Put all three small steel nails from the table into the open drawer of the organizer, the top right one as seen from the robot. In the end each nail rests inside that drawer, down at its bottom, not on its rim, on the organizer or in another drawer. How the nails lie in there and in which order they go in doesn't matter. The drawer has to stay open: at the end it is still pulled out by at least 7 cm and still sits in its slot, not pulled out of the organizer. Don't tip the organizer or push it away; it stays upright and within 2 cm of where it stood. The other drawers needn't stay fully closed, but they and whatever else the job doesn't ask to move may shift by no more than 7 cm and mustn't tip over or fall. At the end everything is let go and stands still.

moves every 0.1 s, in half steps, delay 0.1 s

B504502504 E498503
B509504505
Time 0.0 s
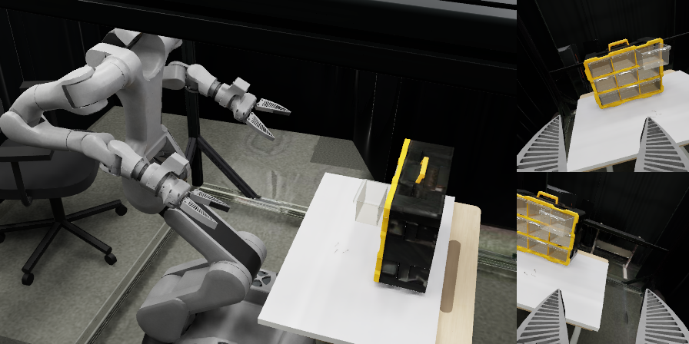C534 R477761579588534467478468408119e332720651 L523756698588534468459523412119e365719740 E500542

B513506506
B517508507
B519509507
B520510507
B520510507
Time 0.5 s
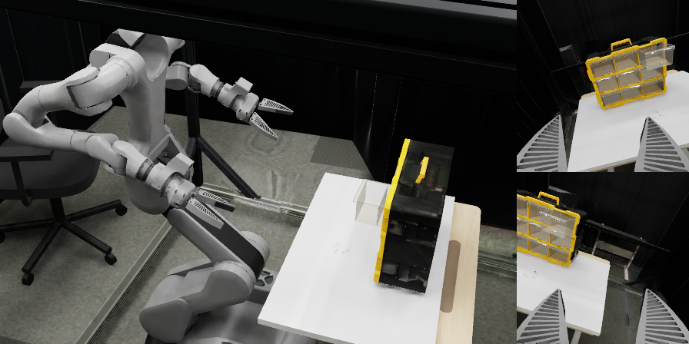C534 R482761579588534468479468408119e336720649 L526756699589534469460523411119e367719739 E500542

B520510508
B520510508
B520510508
B521510507
B521510507
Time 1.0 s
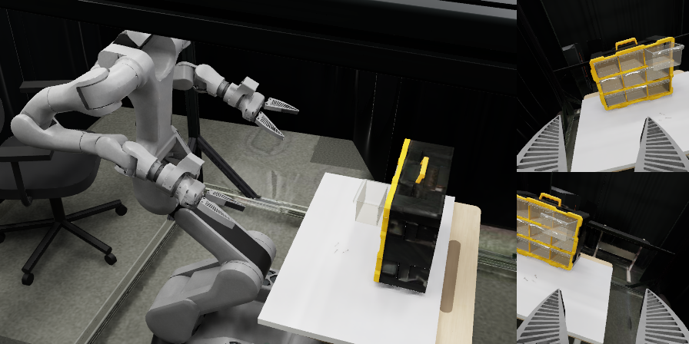C534 R489761580589534470481468407119e342720647 L531756700589534471462523410119e371719737 E500542

B521510507
B521511507
B520511507
B520511507
B520510507
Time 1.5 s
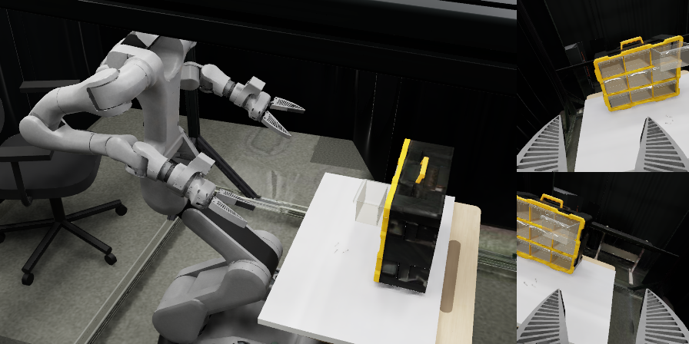C534 R497761580589534471483468407119e348720645 L537756702590534472463523410119e376719736 E500542

B520510508
B520510508
B521510508
B521510507
B521510507
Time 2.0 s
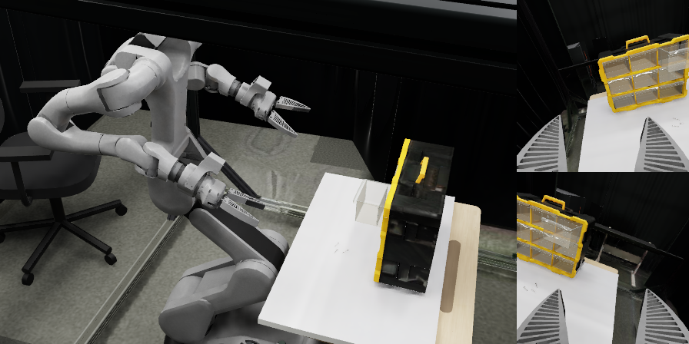C534 R504761581590534473484468407119e355720644 L542756703590534474465523409119e381719735 E500542

B521510507
B520510507
B520510507
B520510507
B520510508
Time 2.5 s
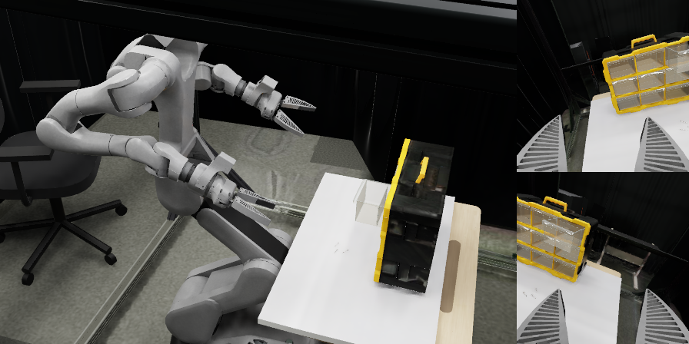C534 R512761583590534475486468406119e361720642 L547756705591534476467523409119e386719734 E500542

B521510507
B521510507
B521510507
B521510507
B520510508
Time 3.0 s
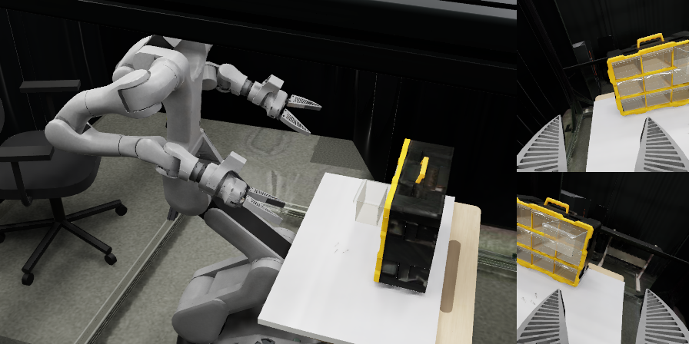C534 R520761584591534476488468406119e368720640 L552756707591534477468523408119e390719733 E500542

B520510508
B520510508
B520510507
B521510507
B521510507
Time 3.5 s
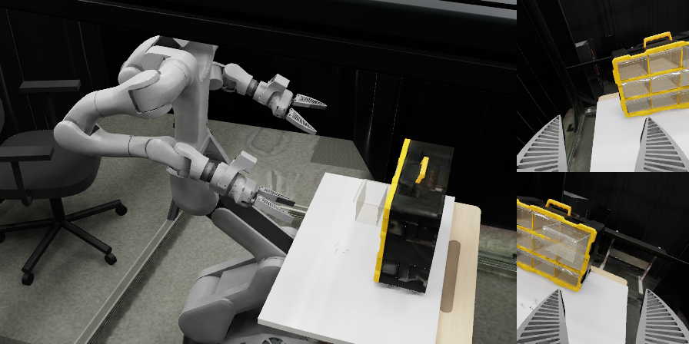C534 R527761585591534478490468406119e374720639 L558756709592534479470523407119e395719731 E500542

B516508505
B512506503
B507504502
hold
hold
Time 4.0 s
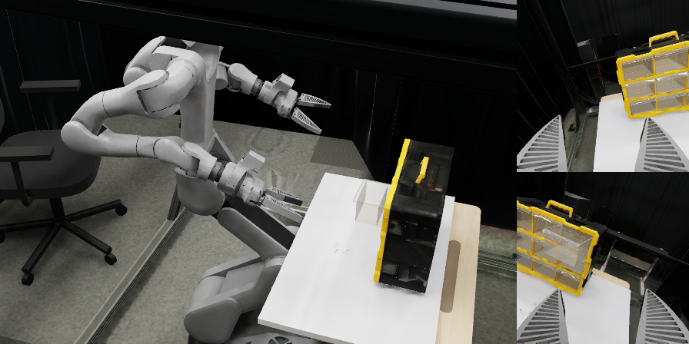C534 R532761586592534479491468406119e379720638 L561756710592534480471523407119e399719731 E500542

hold
hold
R509520514498488509460
R520540526496478517460
R538560543491462526460
R551574554489452533473
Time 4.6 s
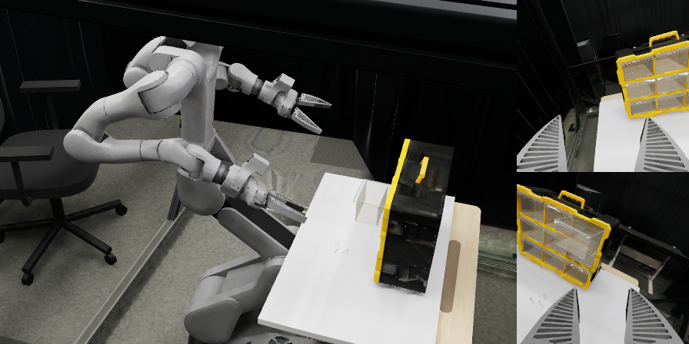C534 R534768590590543489504466406071e384727629 L561756711592534480471523407119e399719731 E500542

R562582558484448538481
R566582559482448541500
R570582556479450544500
R571580546475452544500
R573580535469456546500
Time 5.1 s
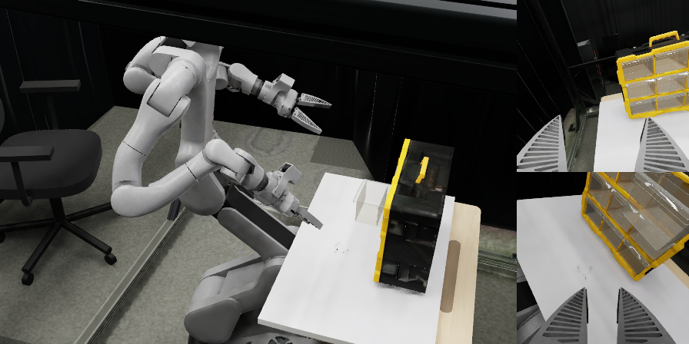C534 R545792609565573519556470423047e419749586 L561756711592534480471523407119e399719731 E500542

R580584530466456548500e767484446
R584586527462460551500e771468486
R589588534461462554500e783438510
R585576524461468547500e763420531
R583564513462474541500e732414558
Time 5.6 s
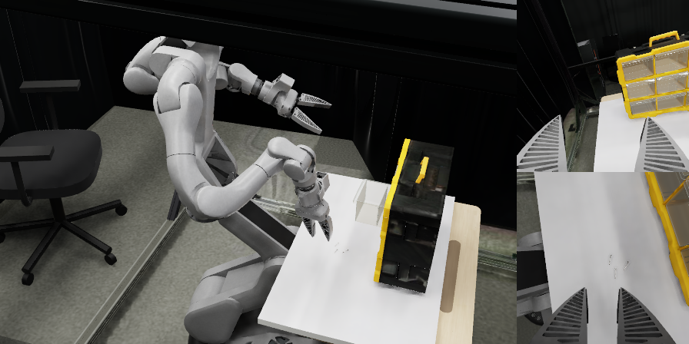C534 R553816622524595518586487451047e468745576 L561756711592534480471523407119e399719731 E500542

R574536500470484529500e671426561
R566510502481490514500e608448556
R537500508493494504500
R516496507
R503498503
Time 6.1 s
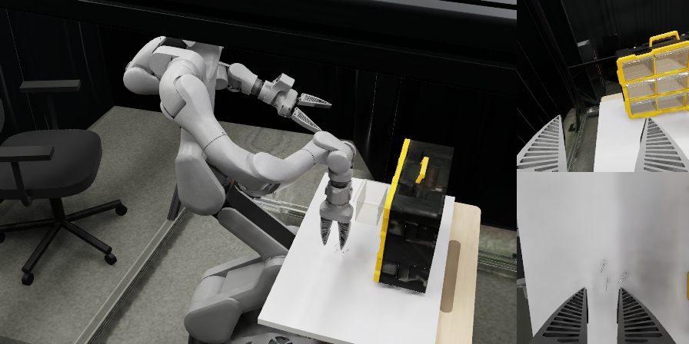C534 R564824623504600502592497462047e498734586 L561756711592534480471523407119e399719731 E500542

hold
hold
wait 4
R502504502498500500476
R505506503496500501476
R509504504496500501489
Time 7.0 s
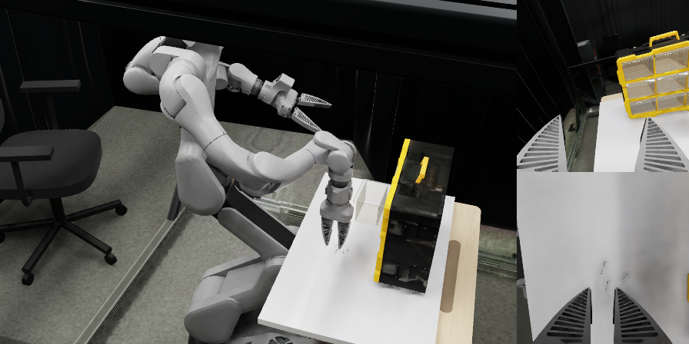C534 R564824624504600501593497463027e499733586 L561756711592534480471523407119e399719731 E500542

R509502502e522480506
R509502502496500501500e524476505
R516498497
R515500501494502501500
R504504501
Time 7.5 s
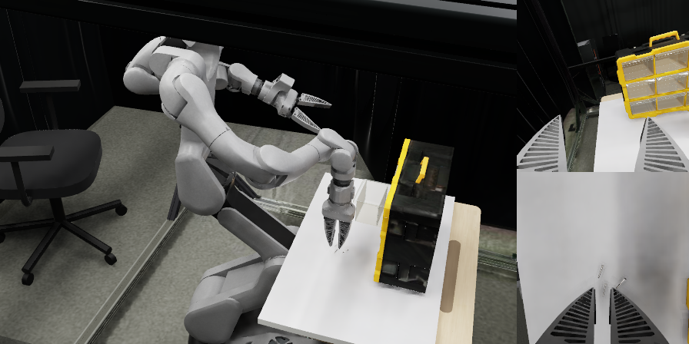C534 R566826625503600498593497463022e503730589 L561756711592534480471523407119e399719731 E500542

R505502503
R504506501497500503500e520480506
R505508503e525476511
R518496500
R510500500496500499500
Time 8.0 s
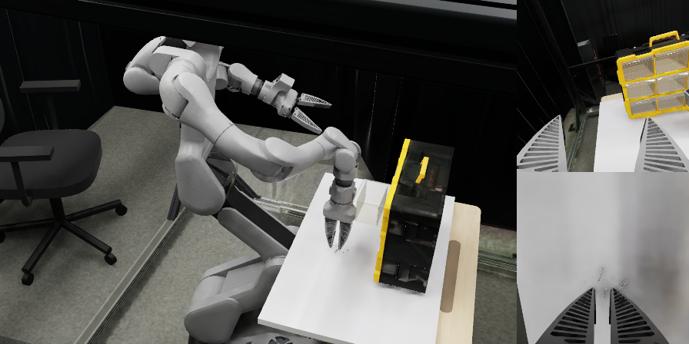C534 R567827626501600496593498463022e506728592 L561756711592534480471523407119e399719731 E500542

R502508500
R504508501494500501500
R503506497e513488512
R504502501e511486502
R510496498
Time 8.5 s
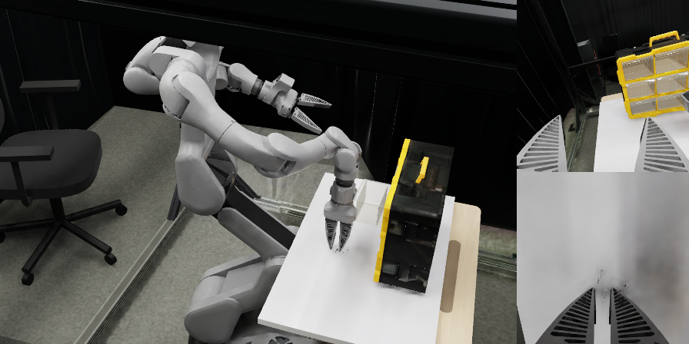C534 R567829626500600492593497464022e508727595 L561756711592534480471523407119e399719731 E500542

R506500499
hold
R500504500
R498504498
R498504498
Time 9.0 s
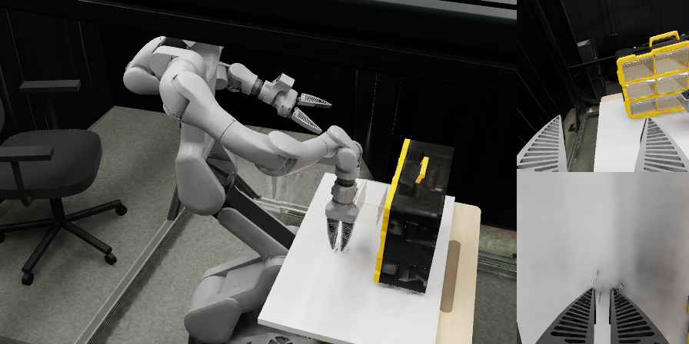C534 R568829626501600492593497464022e509726595 L561756711592534480471523407119e399719731 E500542

R496506499
R496506501e503494497
R496506501e503492497
R505500497
R503502497
hold
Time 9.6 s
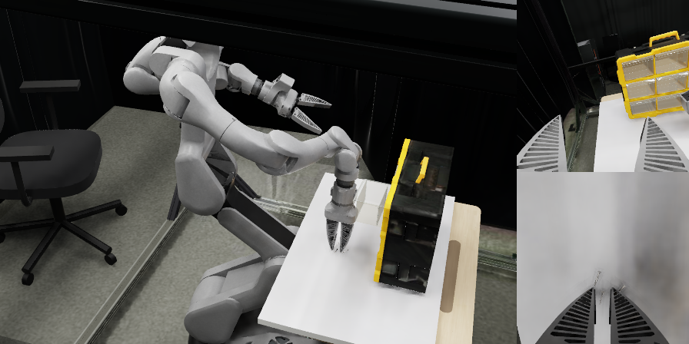C534 R568830626500600492593497464022e509725595 L561756711592534480471523407119e399719731 E500542

hold
R500504500
R500506500
R498506500
R496506501
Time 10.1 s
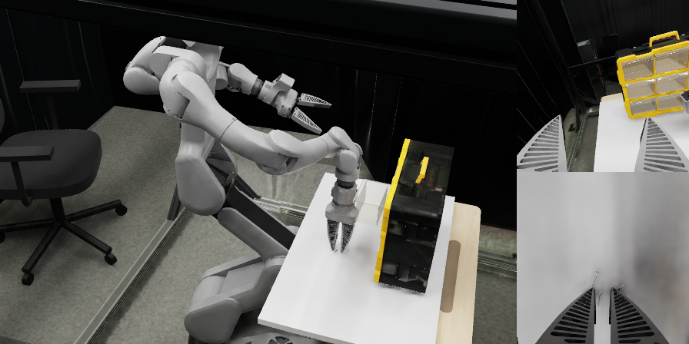C534 R568830626501600492593497464022e510725595 L561756711592534480471523407119e399719731 E500542

R500500500
hold
R500498500
R498498500
hold
R498498500500500500478
R500500498500500500478
R500500498500500500494
R500502498
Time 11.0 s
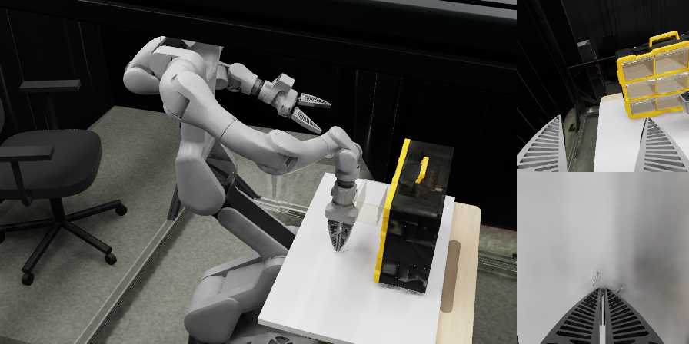C534 R568830626501600492593497464004e510724594 L561756711592534480471523407119e399719731 E500542

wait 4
R488476501500488498497
R476452503500476498497
R473412498501462494497
R474386493500452492497
R483366487502446491497
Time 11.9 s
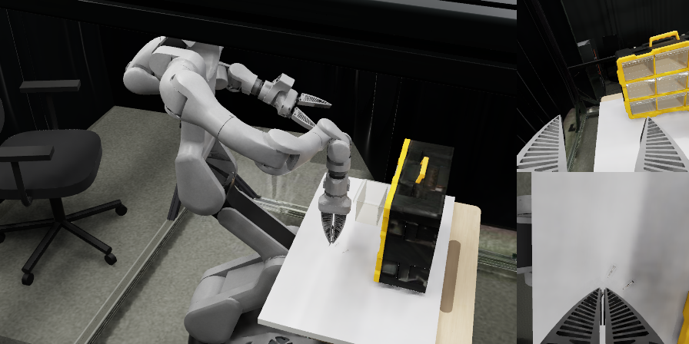C534 R562820627503600493599496484004e509717584 L561756711592534480471523407119e399719731 E500542

R495356489502442489497
R511352483504442489497e490356418
R519352482504442491497e478356427
R538346477506442489497
R539352473504442491497
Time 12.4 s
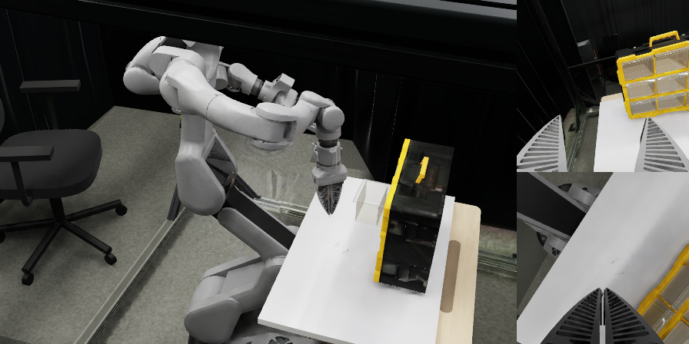C534 R560787624510599500594490533004e507688564 L561756711592534480471523407119e399719731 E500542

R546360467505442493497
R551366462507442492497e454426465
R562374456507444492497e465436479
R565378453507444492497
R564406455505452495497
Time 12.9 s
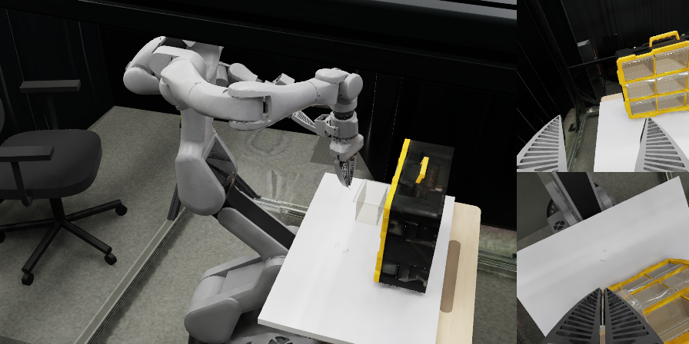C534 R572755617512599511565484574003e497671555 L561756711592534480471523407119e399719731 E500542

R560432456503460497497
R550480469504468499497e530488526
R543520480504472501497e535498529
R534546495502482500497
R523566503500492500497
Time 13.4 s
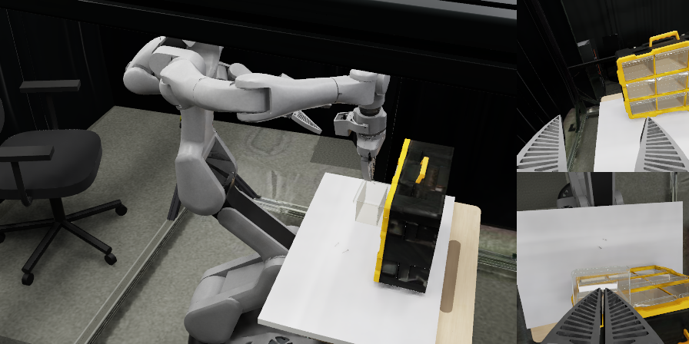C534 R585747609510598518540479589003e502668559 L561756711592534480471523407119e399719731 E500542

R506578509
R503574512e510514506
R503572512e508510507
R509564512
R506552511
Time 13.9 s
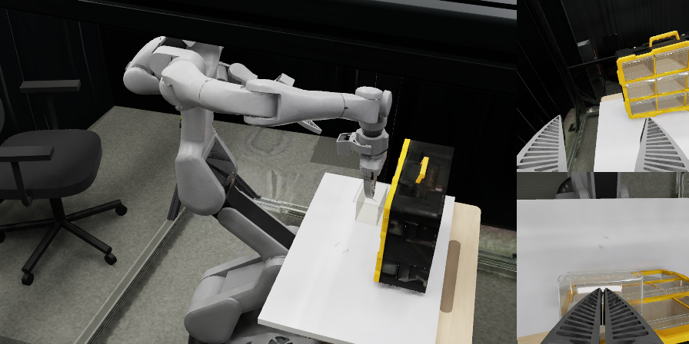C534 R588764611509598518538480590003e505673562 L561756711592534480471523407119e399719731 E500542

R500548508
R501526504500500500520
R500512502500500500520
R502504500500502500517
hold
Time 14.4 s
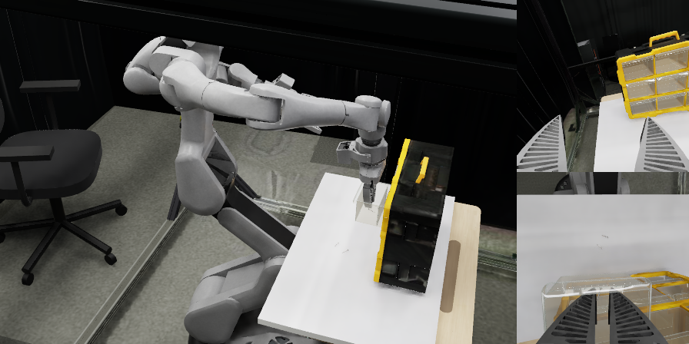C534 R588771612509598518538480590020e506676563 L561756711592534480471523407119e399719731 E500542

hold
hold
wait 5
R497478497
R496456493
R498436490
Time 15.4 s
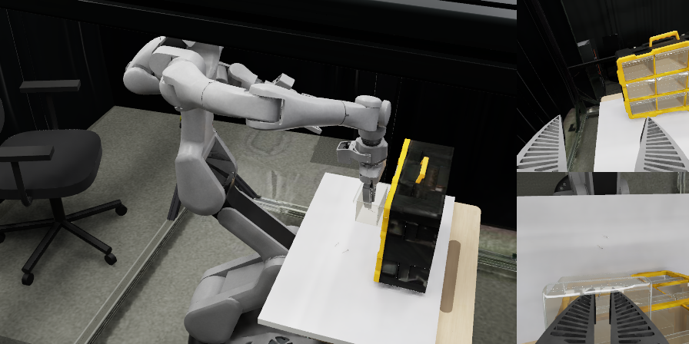C534 R588770612509598518539480590022e506675562 L561756711592534480471523407119e399719731 E500542

R498428490
R498424492
R496424493
R488428503500510498500e480442492
R480432511498522498500e471430490
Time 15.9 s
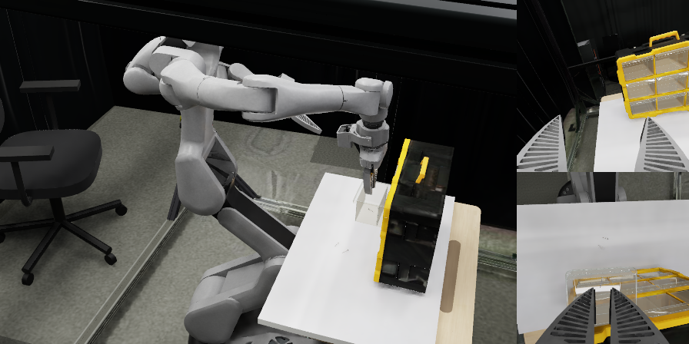C534 R586755609508598518540480589022e504668561 L561756711592534480471523407119e399719731 E500542

R471454527496532499500
R458482540496538499500
R447526548497548503500
R446552555497556503500
R448580552497562505500e524484527
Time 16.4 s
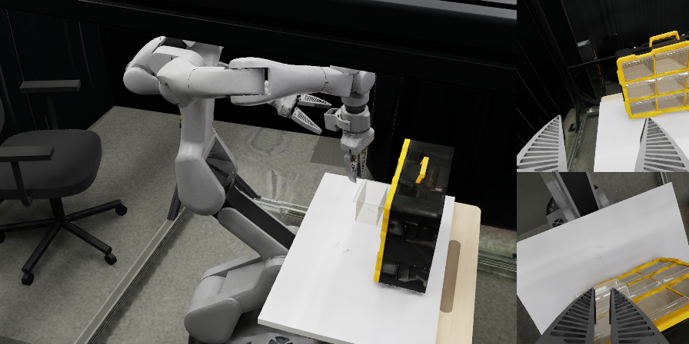C534 R575753618511599513569483571022e499658560 L561756711592534480471523407119e399719731 E500542

R451596548497566505500e543506540
R461604537495566505500
R461616535495566507500
R466626530498566509526
R471632525500566510526e549644547
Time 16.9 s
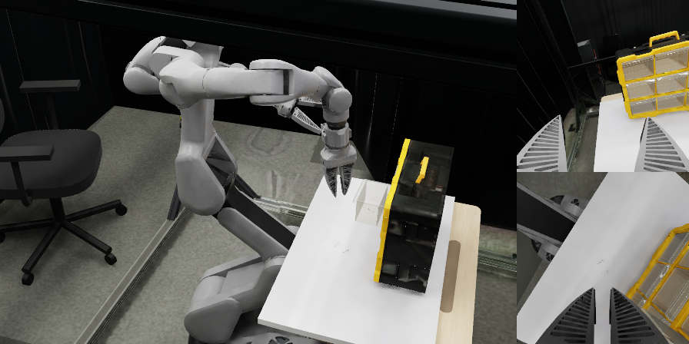C534 R566777628513599504597487520028e510666569 L561756711592534480471523407119e399719731 E500542

R480636519500568510515e533664548
R481642514501568512500
R490638510503566512500
R497634507505564511500
R500614502504554509500
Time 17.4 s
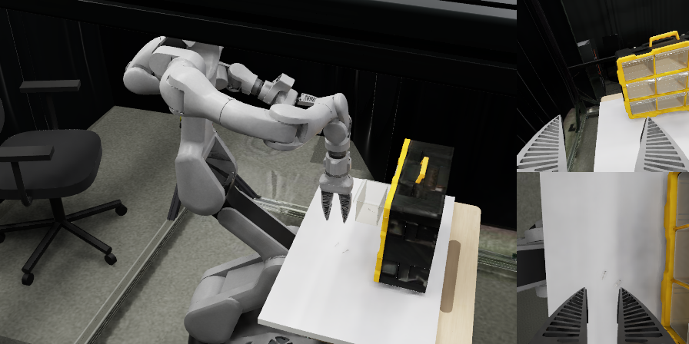C534 R565807632509600500592492462047e516701582 L561756711592534480471523407119e399719731 E500542

R509590502503544505500
R511562504503532503500
R505546503503522503500e503512524
R503520505502510502500e506492509
R521496502
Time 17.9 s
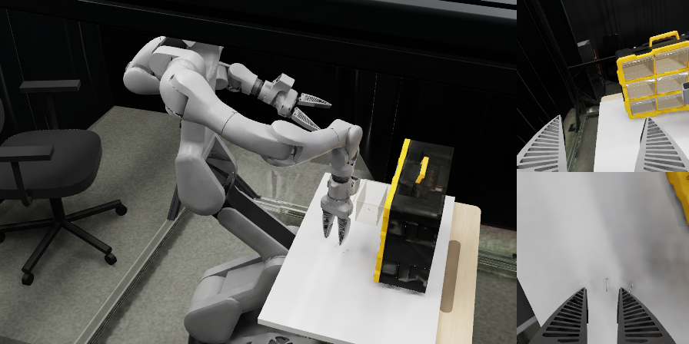C534 R565826632503600500577498436047e514716591 L561756711592534480471523407119e399719731 E500542

R515492505
R509496504
R507496503
R507496503
R507496503
R505496503
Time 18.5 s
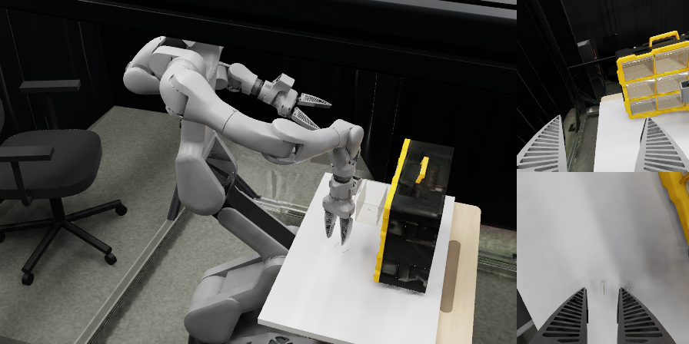C534 R567825633505600501576497435047e514715591 L561756711592534480471523407119e399719731 E500542

hold
hold
hold
R502502502500500500476
R505506505500500500476
R505508505500500500488
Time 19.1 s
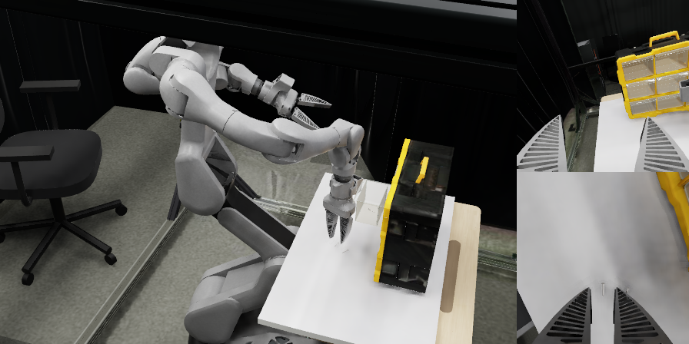C534 R567825633505600501576497435028e515714591 L561756711592534480471523407119e399719731 E500542

R505508503e511478506
R504510501e513474503
R519500502
R511504504
R501508504
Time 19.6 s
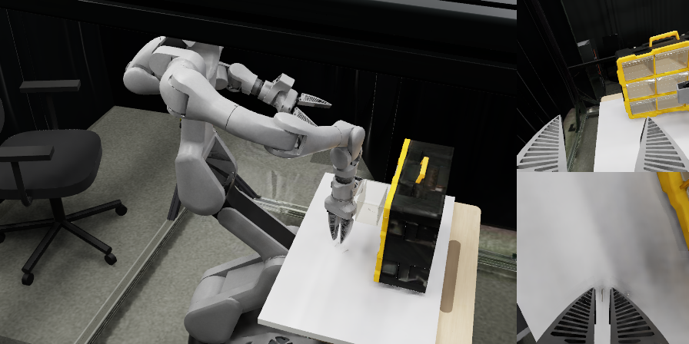C534 R569827634505600501576497435021e516711593 L561756711592534480471523407119e399719731 E500542

R500512502e510484508
R500514500e510482506
R513504503
R507504503
R500508500
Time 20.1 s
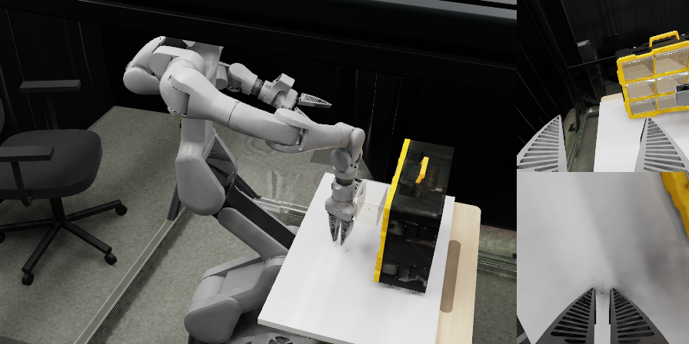C534 R569829635505600501576497435021e518709594 L561756711592534480471523407119e399719731 E500542

R498508498
R497506497e507486503
R495508497e507482503
R508498500
R506500501
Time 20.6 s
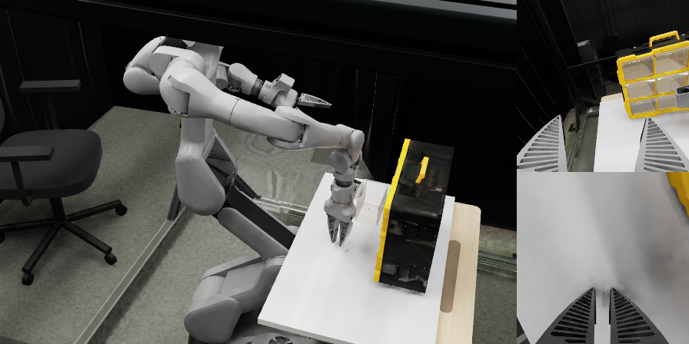C534 R569831635504600501576497435021e518708594 L561756711592534480471523407119e399719731 E500542

R502504498
R497506497
R495508497
R495508497
R496508499e505488505
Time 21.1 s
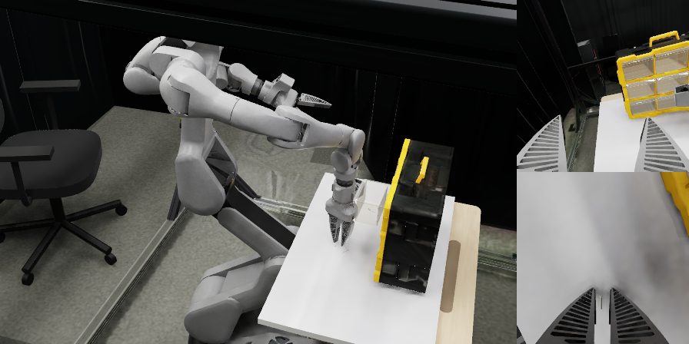C534 R570830635505600501576497435021e519708595 L561756711592534480471523407119e399719731 E500542

R496508499e507486505
R500500500500500500500
R500500500500500500500
R487516495
R491512496
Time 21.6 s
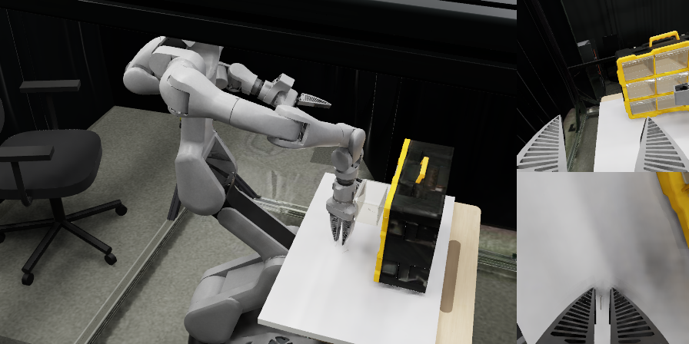C534 R570830635506600501576497435021e519707594 L561756711592534480471523407119e399720731 E500542

R493508497500500502479
R493508497500500502479
R495508497498500500494
R495508497e505488503
R495508495e504488501
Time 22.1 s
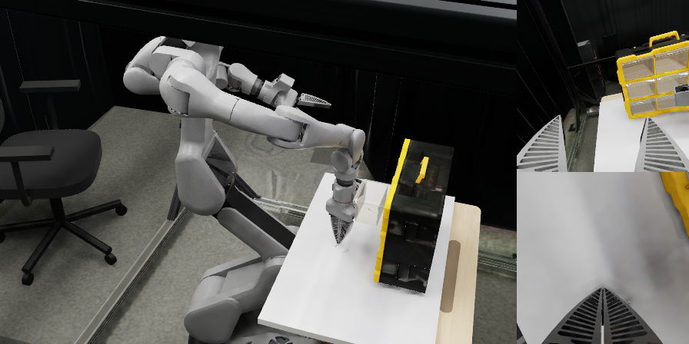C534 R570830635505600501576497435000e519708595 L561756711592534480471523407119e399720731 E500542

R495506495
R493508495
R493508495
R493508495
R493508495
R493508495
R493508495
R493502495
R493496495
R488484492500500502540
R487474486500500502540
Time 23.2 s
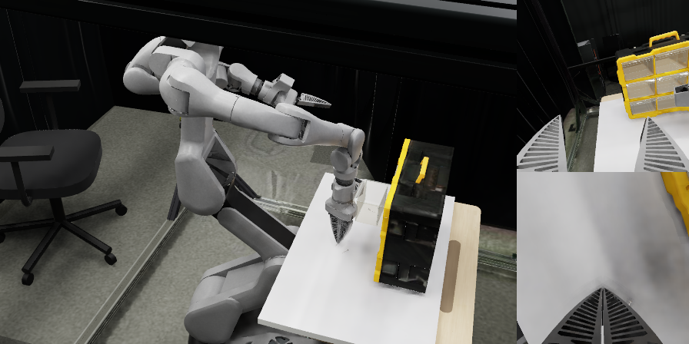C534 R569830635505600501576497435006e519706594 L561756711592534480471523407119e398720731 E500542

R488476482500500500537
R488484480498500500514
R489494486498500500506
R494498493e503486495
R495500497e504486499
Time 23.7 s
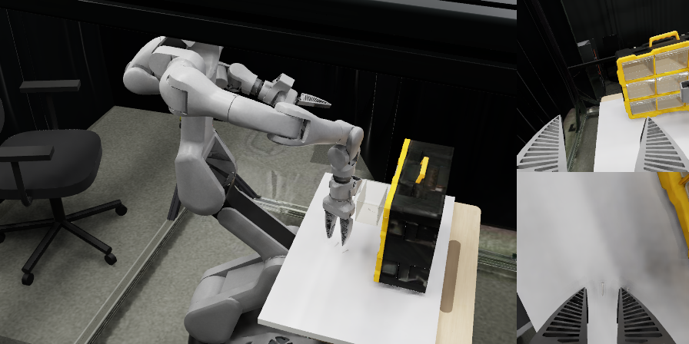C534 R567826632505600501576497435047e519703589 L561756711592534480471523407119e398720731 E500542

hold
hold
hold
hold
hold
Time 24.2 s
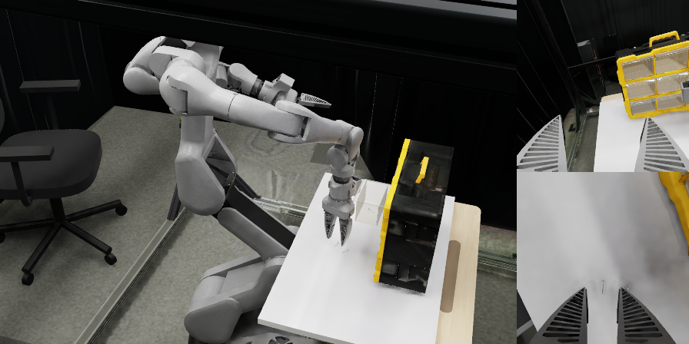C534 R566826632505600501576497435047e519701589 L561756711592534480471523407119e398720731 E500542

hold
hold
R502504502500500500476
R503506505500500502476
R505510505500500502489
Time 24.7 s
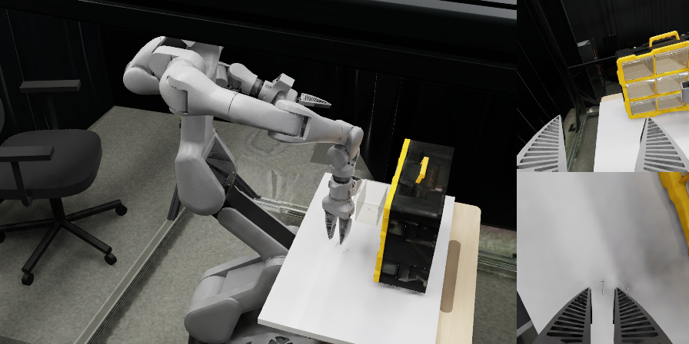C534 R567826633505600501576497435027e519701590 L561756711592534480471523407119e398720731 E500542

R503510503
R498512502
R498514502
R500514502
R501512504
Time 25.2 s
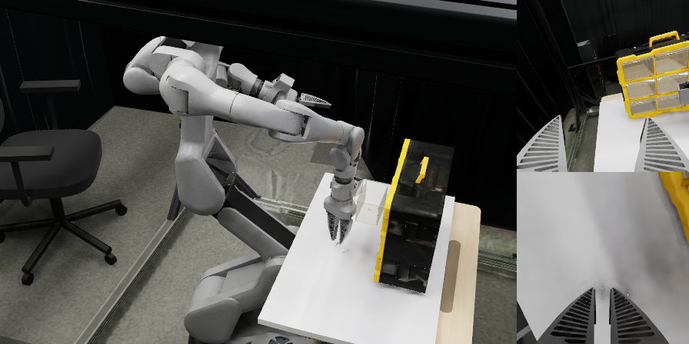C534 R568827634505600501576497435022e520702592 L561756711592534480471523407119e398720731 E500542

R498512502e505498511
R498514500e505498511
R505508505
R505508503
R500508500
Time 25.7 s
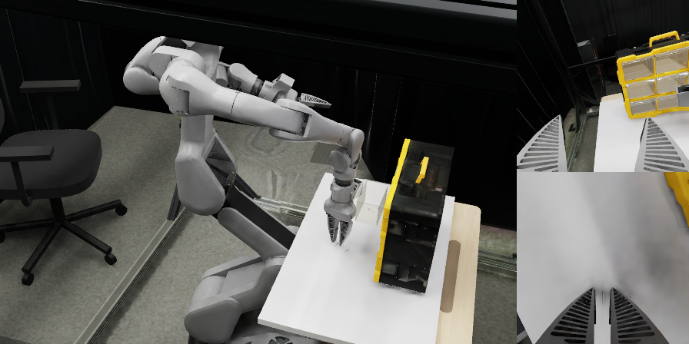C534 R568830634505600501576497435022e520702594 L561756711592534480471523407119e398720731 E500542

R498508498
R496508499
R496508499
R498508498
R498508498
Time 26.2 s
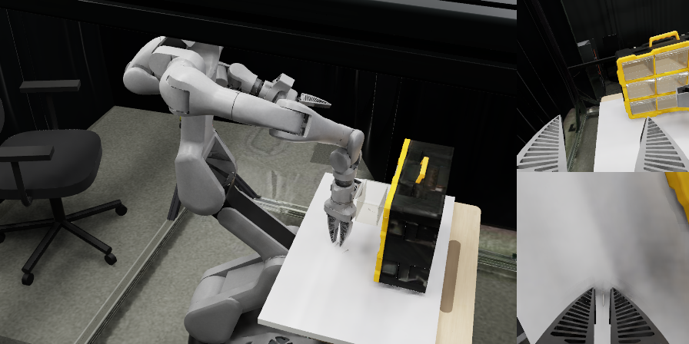C534 R568830634505600501576497435022e520703594 L561756711592534480471523407119e398720731 E500542

R498508498
R498508498
R498508498
R500500500
hold
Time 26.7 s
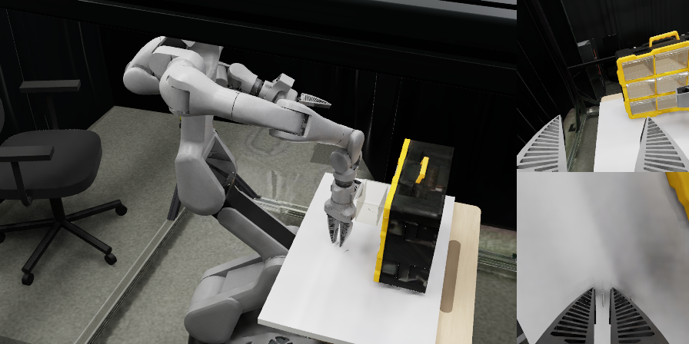C534 R568831634504600501576497435022e520703595 L561756711592534480471523407119e398720731 E500542

R500500500
R500498498
hold
hold
R500502498
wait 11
R500502500
R500504500
hold
hold
hold
hold
R500504500500500500478
R500504500500500500478
R498504502500500500494
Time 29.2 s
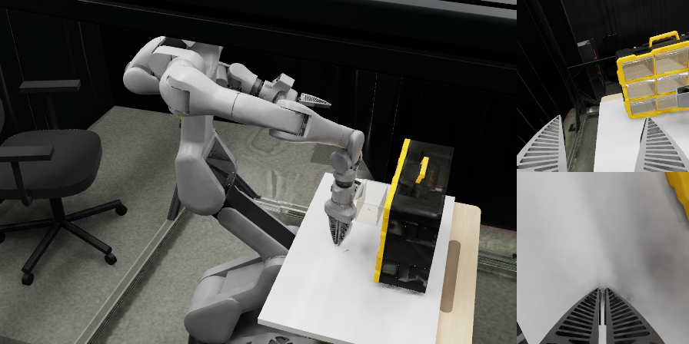C534 R569831634504600501576497435005e520703594 L561756711592534480471523407119e398720731 E500542

hold
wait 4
R488476501500486498497
R477450499497470497497
R480408492494452493497
R481380490494440489497
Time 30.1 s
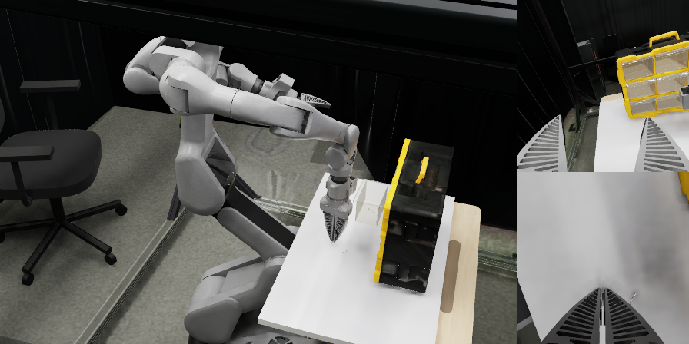C534 R564825634505600500585496447004e520696590 L561756711592534480471523407119e398720731 E500542

R489360486495434489497
R496354482497432488497e477370442
R510352479497430486497e460370437
R511354477499430486497
R520354471501430487497
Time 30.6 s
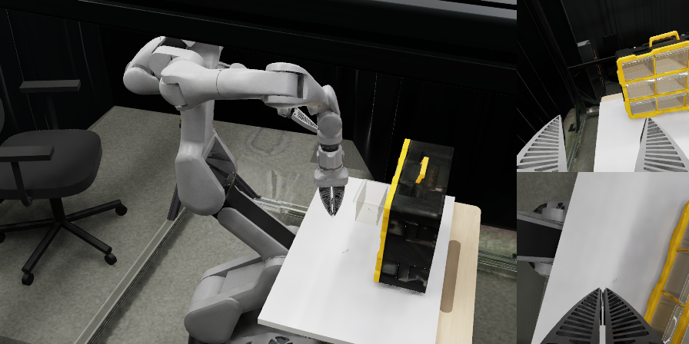C534 R563793630514599502599486504004e515668577 L561756711592534480471523407119e399720731 E500542

R530352471503430487497
R539356465505430487497e404430425
R542360460505430487497e406468424
R544374447508434488497
R546388447508440490497
